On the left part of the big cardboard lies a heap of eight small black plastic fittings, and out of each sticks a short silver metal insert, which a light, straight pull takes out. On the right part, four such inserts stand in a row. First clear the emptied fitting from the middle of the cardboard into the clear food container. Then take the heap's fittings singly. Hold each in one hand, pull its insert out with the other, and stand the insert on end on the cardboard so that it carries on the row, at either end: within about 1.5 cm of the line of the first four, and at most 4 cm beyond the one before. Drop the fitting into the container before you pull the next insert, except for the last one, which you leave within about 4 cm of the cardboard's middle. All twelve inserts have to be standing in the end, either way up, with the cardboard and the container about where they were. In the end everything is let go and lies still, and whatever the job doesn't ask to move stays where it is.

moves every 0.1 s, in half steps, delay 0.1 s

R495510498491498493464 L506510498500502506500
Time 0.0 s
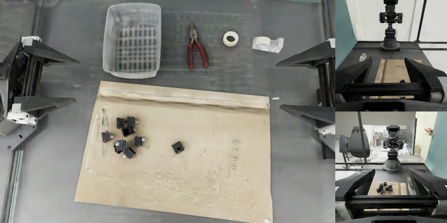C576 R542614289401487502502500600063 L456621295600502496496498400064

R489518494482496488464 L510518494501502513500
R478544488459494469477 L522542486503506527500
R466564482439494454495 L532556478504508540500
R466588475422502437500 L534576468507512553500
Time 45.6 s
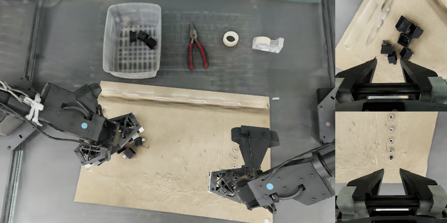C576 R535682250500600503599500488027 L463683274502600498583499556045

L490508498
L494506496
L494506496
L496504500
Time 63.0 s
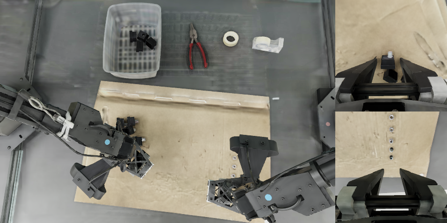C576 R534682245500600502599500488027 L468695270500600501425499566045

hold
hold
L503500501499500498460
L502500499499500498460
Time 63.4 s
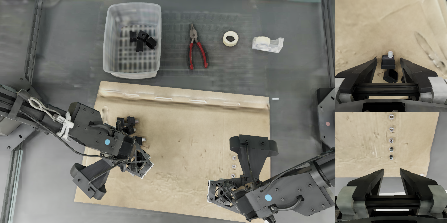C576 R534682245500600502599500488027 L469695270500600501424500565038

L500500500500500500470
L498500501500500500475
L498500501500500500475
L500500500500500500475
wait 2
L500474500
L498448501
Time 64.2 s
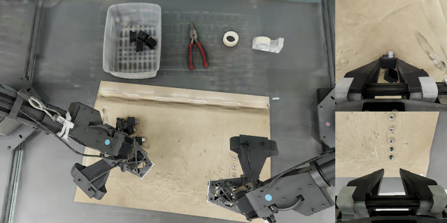C576 R534682245500600502599500488027 L469695270500600501424500565026

R499500503 L508414503498490494490
R498498505501500502500 L521388504496482486490
R485480526504502514500 L535398516490456476490
R474460546507506523500 L547418528485436469490
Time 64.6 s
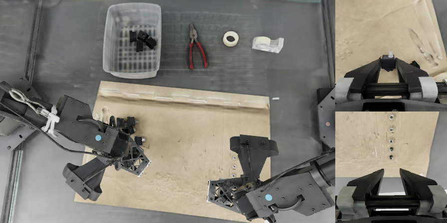C576 R533681245499600502599502489027 L468683270501600500419501559026

R455436579512510538500 L562426544473410461490
R443418608514512548500 L565426553465394458490
R431402624516514558500 L567424557454388458490
R429400631517514560500 L567422557445390458490
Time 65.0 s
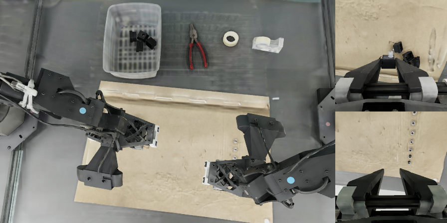C576 R525667257474596508595527485027 L477672277524597492403525504026

R429400630515514561500 L567422557436392462490
R429400630515512561500 L568420558428394463490
R430418618514510555500 L565424557423404467490
R434438606513508547500 L563424556422412470490
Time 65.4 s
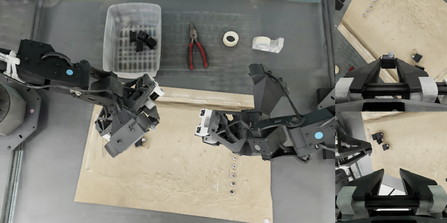C576 R511647278440578517576562480027 L488660286552584482430529434026

R448472574509504531500 L551436548433430476490
R462496549507502517500 L540446538447448481490
R478512524504500505500 L525462524467468488490
R488520512 L514474518482482492490
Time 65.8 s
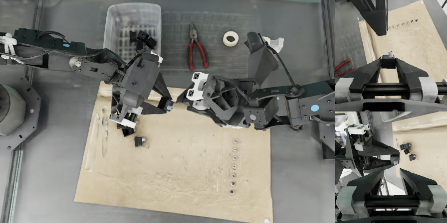C576 R503639290427564522561577480027 L496652292569569477465505407025

R492518508 L510480513492492492490
R495516509 L507484512498496494490
R497514508 L505486513500496496490
R497514508 L505486513
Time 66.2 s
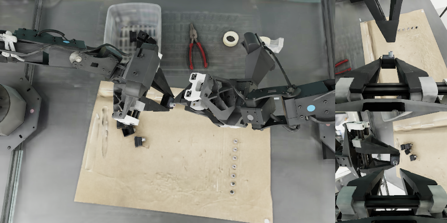C576 R502640290426564522561577481027 L497651292571567476469499405025

R497514508 L505486513
R498512505 L505488511
R499508503 L504490505
R501506502 L503492503
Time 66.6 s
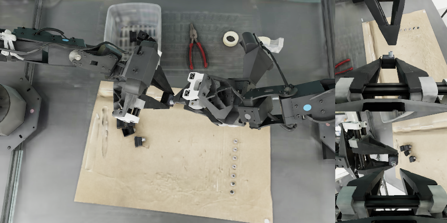C576 R501641291427564523561577481027 L497650294571566478470500405025

R500502500 L503492501
L502494499
L503494501
L502496499
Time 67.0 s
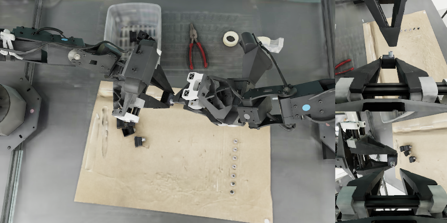C576 R501641291427564523561577481027 L497649294572566478470500405025

L502498499
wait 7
R496504502
R491506504
R485512506
R480516508
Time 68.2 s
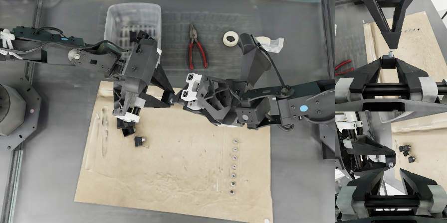C576 R501643291427565523562576481027 L498649294572566478471500404025

R480514508
R482506508
R485496506
R488490503
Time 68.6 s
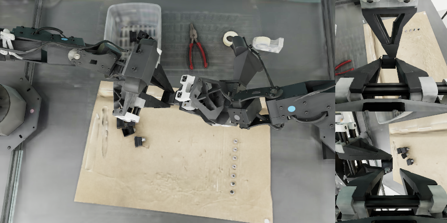C576 R499647292428566523563575482027 L498649294572566478471500404025

R491488504
R492488501
R490486502
R490488502
R494490502
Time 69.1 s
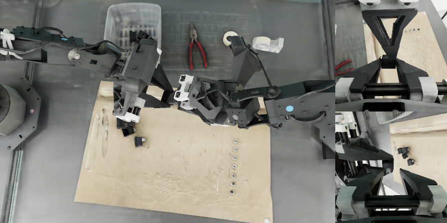C576 R498647292428565523563576482027 L498649294572566478471500404025

R496494502
R500498500500500500472
R500498500500500500472
R500498500500500500485
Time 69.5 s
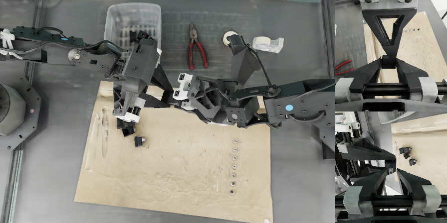C576 R498646292427565523562576481011 L498649294572566478471500404025

R500500500500500500493
R502500499500500500493
R502500499500500500493
R506496498
R509492496
R517484495
R526478494
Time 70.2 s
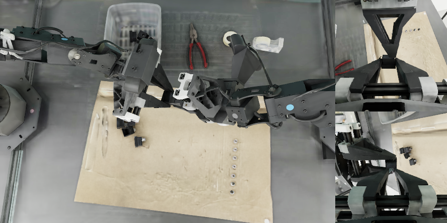C576 R498645292427565523562576481007 L498649294572565478471500404025

R530482483498498496493
R533494471498496490493
R549510432495492472493 L491506515500500506490
R564520399492490456493 L484510528500498511490
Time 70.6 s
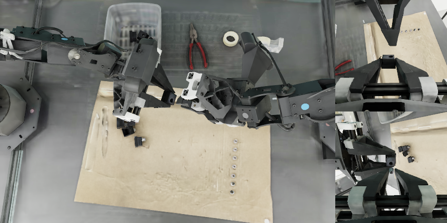C576 R503642290430568522565574480007 L497649294572566478470500405025

R577552364487488443493 L463522567504492524490
R587586346485486433493 L447530600505488537490
R595634339482484427493 L430538629507484547490
R597662342482484427493 L421546642509482553490
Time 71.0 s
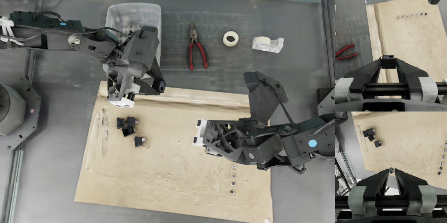C576 R516654268457589513587545481007 L490654305560578481474496403025

R588668357483486433493 L415552644510480554490
R579662374484486442493 L415552644512480556490
R554618417488492462493 L418550636512482554490
R535576449493496477493 L423546628512482549490
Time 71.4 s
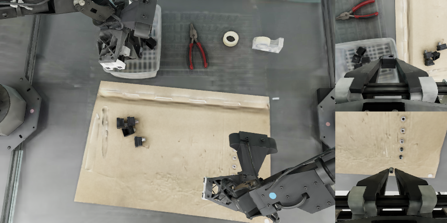C576 R530682244493600502599507487007 L476663330533594492487496401025

R516534476496500491493 L442534596508486536490
R509514490 L459524567506490526490
R506504493 L481510536505496513490
R507502495 L491504515502498506490
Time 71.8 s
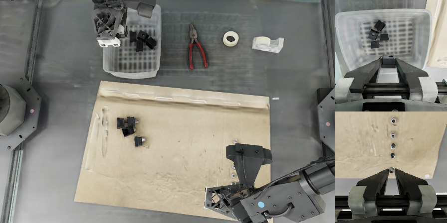C576 R533689240499600500599501488007 L466668345513599498495499400025

R506500493 L498500505
R507502497 L498500505
R507500495 L498500505
R503500497 L498500505
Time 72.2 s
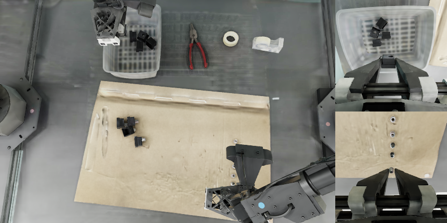C576 R533689240499600499599501488007 L466669346512599499495500400025

L498500505
hold
hold
hold
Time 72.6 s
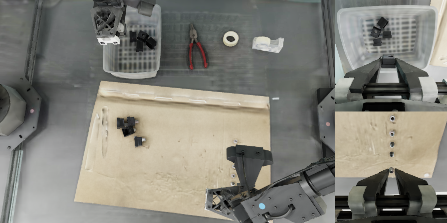C576 R533689240499600499599500489007 L466669347512599499496500400025

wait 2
R500508500 L502516499
R502516499 L500534500
R504530500502500499493 L498558496
R504538500 L495580493
R505534502 L493576494
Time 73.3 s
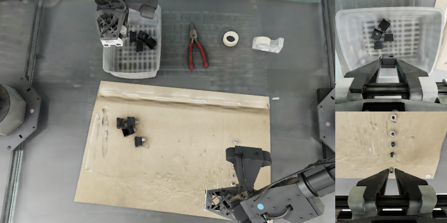C576 R533691239499600499599501489007 L467674348513599500496500400025

R503526503 L492566492
R506520504 L492540490
R506516504 L490522491
R504510505 L492512490499502503521
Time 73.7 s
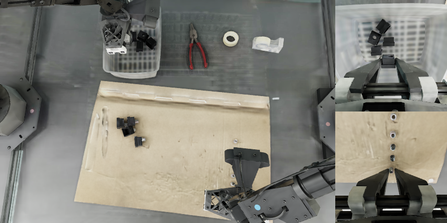C576 R533694239499600499599501489007 L467683348513599500497500400025

R504508505 L492510490499502503521
R504506505 L490508491499502503517
R504506505 L490510491
R506506504 L492506492
